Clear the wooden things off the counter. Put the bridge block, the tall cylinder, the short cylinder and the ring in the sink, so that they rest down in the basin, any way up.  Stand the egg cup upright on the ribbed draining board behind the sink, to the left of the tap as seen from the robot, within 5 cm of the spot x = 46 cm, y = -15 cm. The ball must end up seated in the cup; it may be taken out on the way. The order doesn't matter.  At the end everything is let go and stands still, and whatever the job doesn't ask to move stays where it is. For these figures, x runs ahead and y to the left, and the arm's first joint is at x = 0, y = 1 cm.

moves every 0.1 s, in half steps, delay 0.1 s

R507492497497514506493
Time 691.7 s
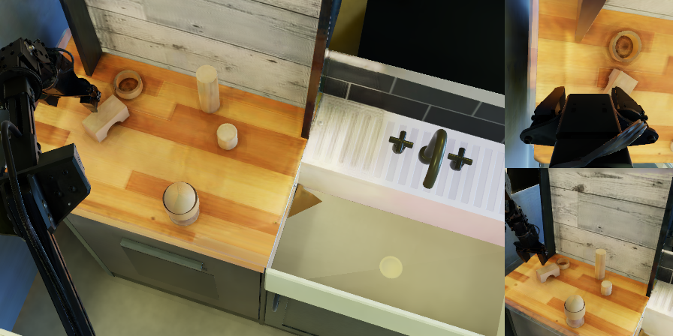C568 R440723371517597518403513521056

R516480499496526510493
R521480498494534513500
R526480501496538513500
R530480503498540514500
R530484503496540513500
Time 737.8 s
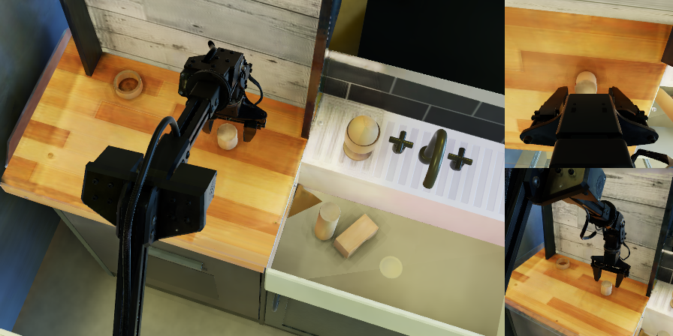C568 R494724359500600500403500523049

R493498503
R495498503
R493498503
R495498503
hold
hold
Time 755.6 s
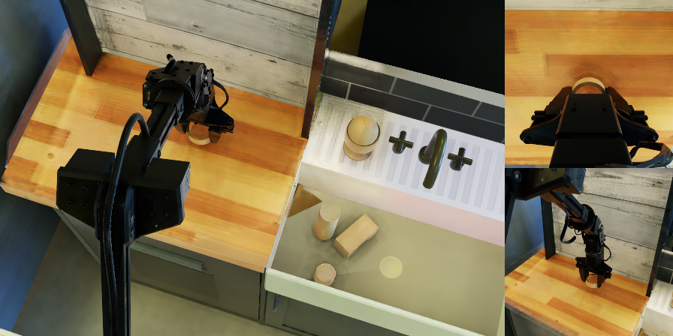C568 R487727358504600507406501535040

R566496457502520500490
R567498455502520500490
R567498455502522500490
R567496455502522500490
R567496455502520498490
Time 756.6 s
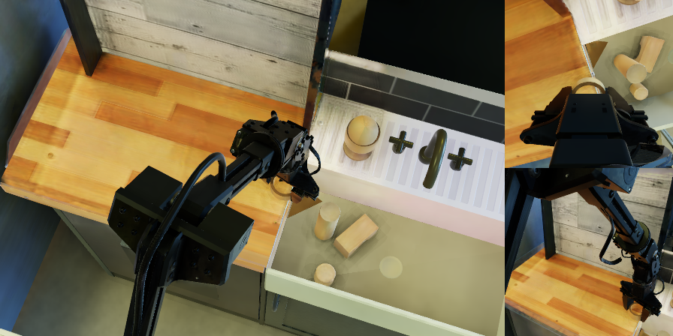C568 R516726337506600505422502562040

R568502451502524500490
R567504453502524500490
R569508455502524498490
R568512457502522500490
R570518460502520500490
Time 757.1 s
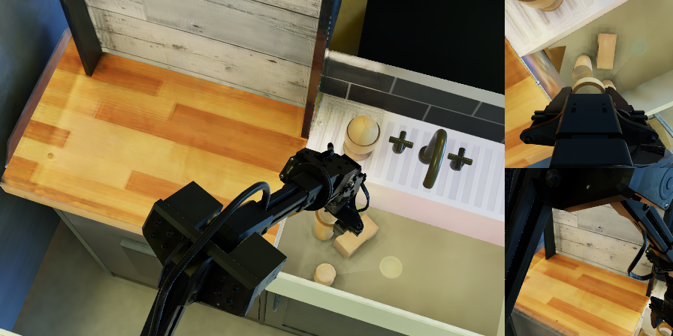C568 R531726326508600505434502575040

R570524460500522500490
R565532465500520502490
R562538468500520502490
R557540476500518502490
R550542480500516502490
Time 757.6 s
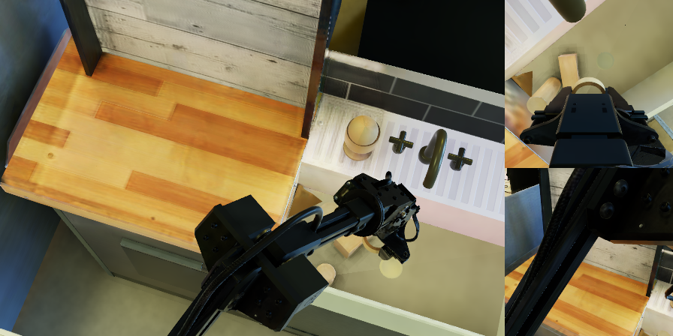C568 R546732320510599505445501584040

R543544487500514502490
R536544490500512502490
R528542493499510504490
R525538494499510504490
R521536496499508504490
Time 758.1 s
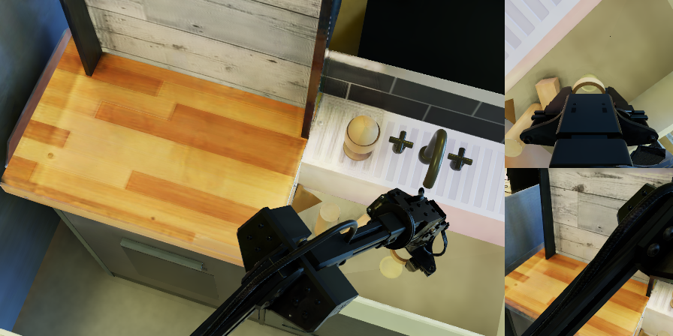C568 R556740319511599505451501587040

R519532497500508502490
R515530497500508502490
R513528496499508504490
R513526496499506504490
R515526497500506502490
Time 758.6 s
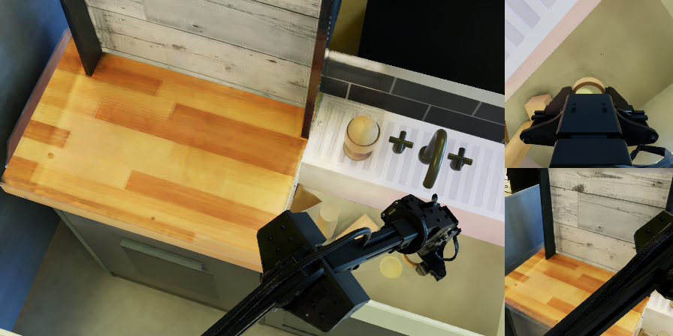C568 R560745319511599505455501589040

R513528496500506502490
R511528496497506504490
R509528495497506504490
R509526497
R505522497
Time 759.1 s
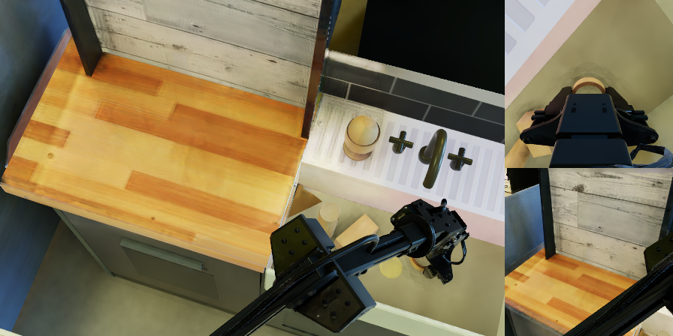C568 R564750319511599504458501591040

R500520498
R498520498
R498522498
R498516498
R498514498
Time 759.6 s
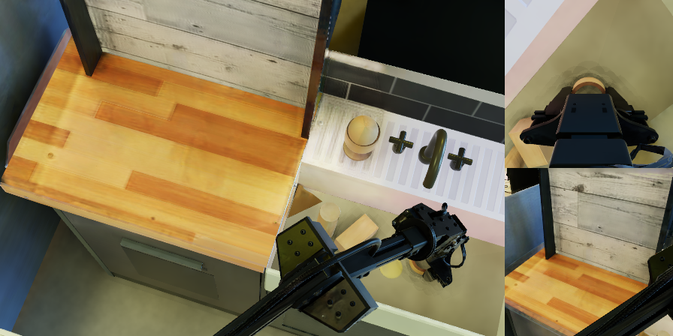C568 R564754319509599503458501591040

R500510498
R500510498500502500517
R500510498500502500517
R500506500500502500515
R500506500
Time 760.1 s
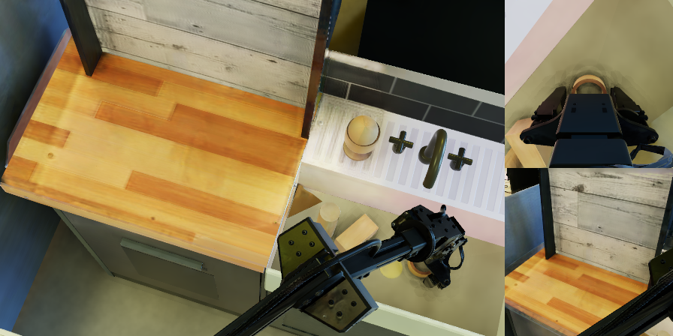C568 R564754319509600503458501591055

R500504500
R500504500
hold
hold
R498482498
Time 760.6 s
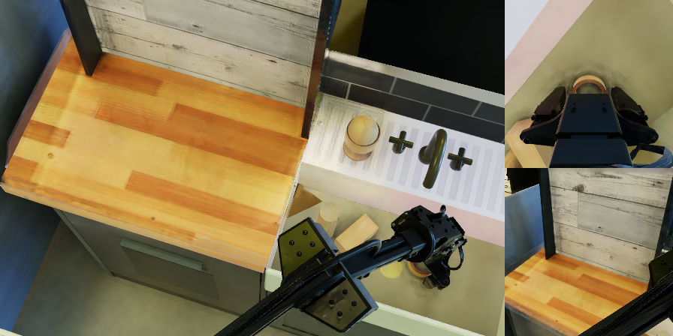C568 R563755318509600503459501591056

R497460495
R492432486
R495406483
R496394479
R494390477500500500500
R492394474
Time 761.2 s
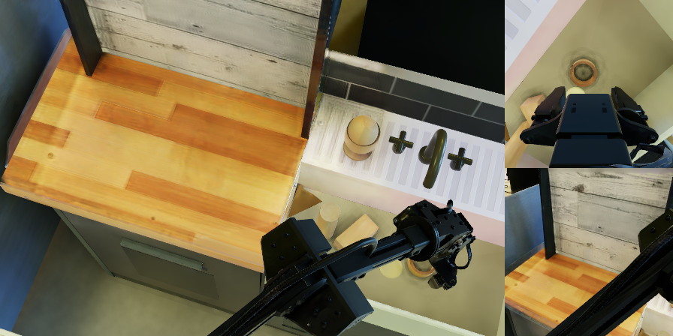C568 R561736314509600503461501592056

R494398475
R494416479
R495430481
R496460487
R497482493
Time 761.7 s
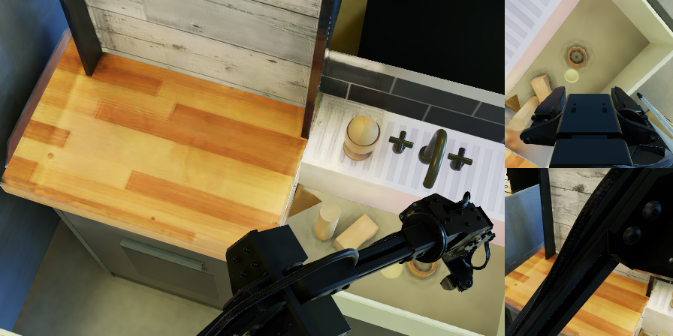C568 R561719310510599503461501592056

R494496497
R494498497
hold
hold
hold
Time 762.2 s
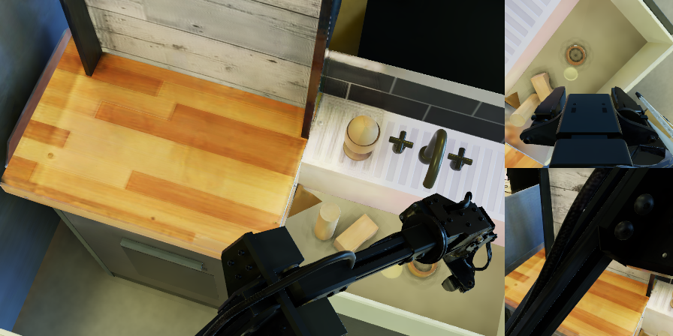C568 R560719310510599503460501592056

hold
hold
hold
hold
hold
